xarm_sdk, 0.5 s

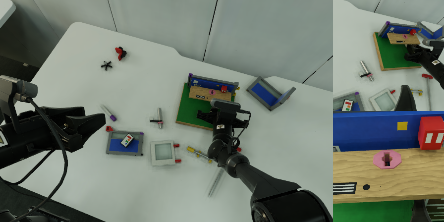R 522 -89 48, 87 7 -49, 8 -100 1, 34. L 262 186 363, 72 -42 -55, -15 -87 46, 59. Camera 164 -1 733, 38 13 -92, 31 -95 0
right.set_servo_cartesian([522.1, -88.8, 48.4, 179.3, -60.9, 5.2])
right.set_gripper_position(287)
left.set_servo_cartesian([262.0, 186.5, 362.6, 140.3, -43.9, 19.9])
left.set_gripper_position(503)

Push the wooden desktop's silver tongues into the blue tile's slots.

right.set_servo_cartesian([524.0, -88.4, 49.1, 177.6, -60.6, 6.4])
right.set_gripper_position(0)
left.set_servo_cartesian([262.0, 186.5, 362.7, 140.3, -43.9, 19.9])
left.set_gripper_position(502)
